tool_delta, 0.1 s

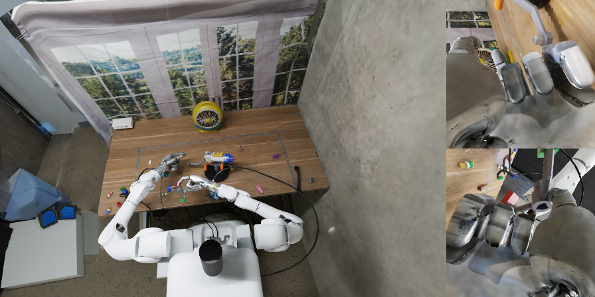R -254 1193 516, -88 13 -47, 43 -22 -87, 24, tips -36 -149 237, -35 -184 238, -11 -149 138, 8 -150 135, 28 -154 126. L -255 1244 765, 96 -1 26, -16 78 61, 22, tips -52 151 232, -50 180 231, -27 152 133, -6 155 129, 17 164 122. Camera 1406, -1 84 55, 100 1 0

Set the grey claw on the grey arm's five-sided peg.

R489497484501486503476r500500500 L493464500500496509508t499498501i499503501
